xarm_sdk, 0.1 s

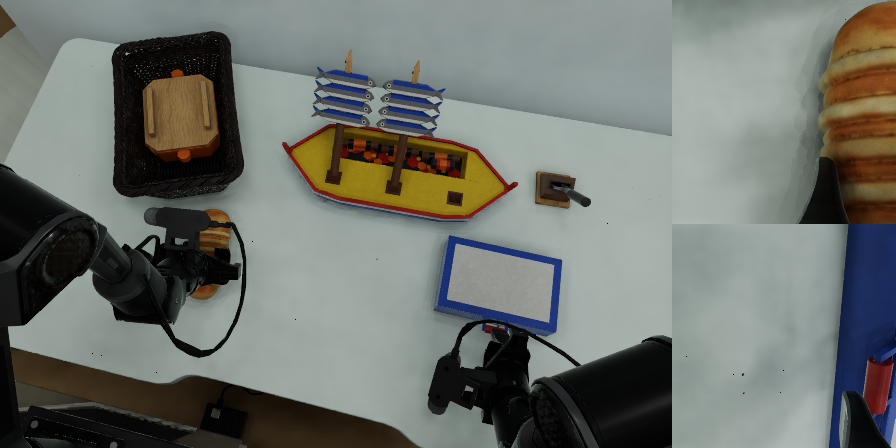R 277 -213 62, 70 0 -72, 72 1 70, 27. L 324 246 28, 56 7 -82, 12 -99 0, 55. Camera 116 -16 823, 36 8 -93, 23 -97 0
right.set_servo_cartesian([276.7, -212.6, 61.6, 136.0, 0.2, 90.4])
right.set_gripper_position(233)
left.set_servo_cartesian([323.8, 246.4, 27.8, 179.8, -34.4, 7.2])
left.set_gripper_position(469)

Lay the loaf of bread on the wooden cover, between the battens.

right.set_servo_cartesian([276.6, -212.6, 61.6, 136.0, 0.2, 90.4])
right.set_gripper_position(243)
left.set_servo_cartesian([323.2, 244.2, 66.1, 178.1, -34.3, 7.9])
left.set_gripper_position(381)
